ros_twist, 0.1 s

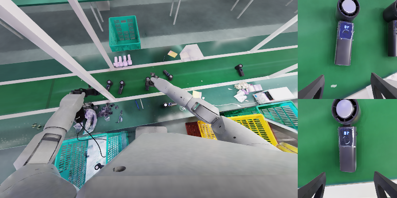R 612 41 117, 35 19 -92, -6 -97 -23, 64. L 532 566 117, 52 -29 -81, -18 -96 23, 62. Base. Camera 162 58 919, 33 -1 -94, 0 -100 1

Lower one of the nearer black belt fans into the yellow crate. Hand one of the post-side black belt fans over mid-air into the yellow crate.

right_twist: {linear: {x: 0.017, y: -0.004, z: 0.014}, angular: {x: 0.03, y: -0.01, z: -0.04}}
right_gripper: {position: 0.065}
left_twist: {linear: {x: 0.030, y: 0.005, z: -0.014}, angular: {x: 0.00, y: 0.00, z: 0.00}}
left_gripper: {position: 0.063}
cmd_vel: {linear: {x: 0.000, y: 0.000}, angular: {z: 0.00}}
